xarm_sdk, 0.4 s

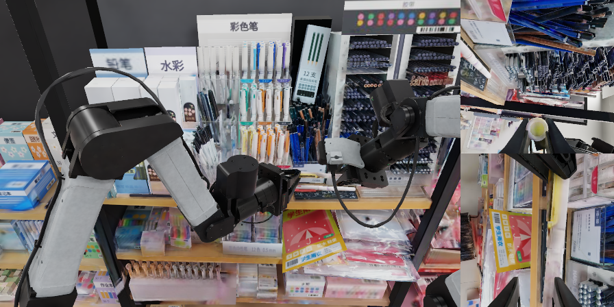R 303 -204 134, 41 41 -82, 89 3 46, 25. L 323 -110 119, 69 -72 -10, 14 -1 99, 12. Camera -251 -6 570, 83 5 -56, 5 -100 -3
right.set_servo_cartesian([303.0, -203.7, 134.1, 150.4, -20.3, 103.3])
right.set_gripper_position(212)
left.set_servo_cartesian([323.4, -110.3, 119.4, 95.9, 5.2, 44.2])
left.set_gripper_position(103)

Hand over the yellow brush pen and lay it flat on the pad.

right.set_servo_cartesian([315.5, -198.8, 125.5, 149.0, -20.2, 102.1])
right.set_gripper_position(204)
left.set_servo_cartesian([324.0, -109.8, 119.3, 95.9, 5.2, 44.2])
left.set_gripper_position(42)
